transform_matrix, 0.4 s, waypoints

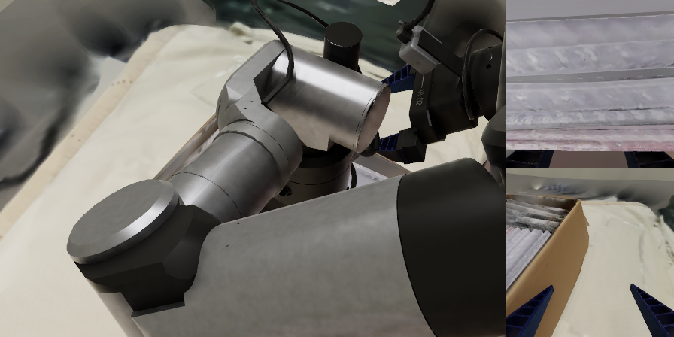R 269 -165 96, 82 25 -52, 30 -95 1, 103. L 248 39 47, 0 -6 -100, -100 1 0, 71. Camera 37 483 795, 34 -55 -76, -85 -53 0
right matrix: 0.492 0.299 0.818 0.269 0.160 -0.954 0.253 -0.165 0.856 0.006 -0.517 0.096; gripper: 0.103
left matrix: -0.009 -1.000 0.000 0.248 -0.998 0.009 -0.062 0.039 0.062 0.000 -0.998 0.047; gripper: 0.071

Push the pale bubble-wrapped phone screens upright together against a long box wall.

right matrix: 0.494 0.299 0.816 0.269 0.158 -0.954 0.254 -0.164 0.855 0.003 -0.519 0.096
left matrix: -0.008 -1.000 0.002 0.247 -0.995 0.007 -0.100 0.016 0.100 -0.003 -0.995 0.050; gripper: 0.070
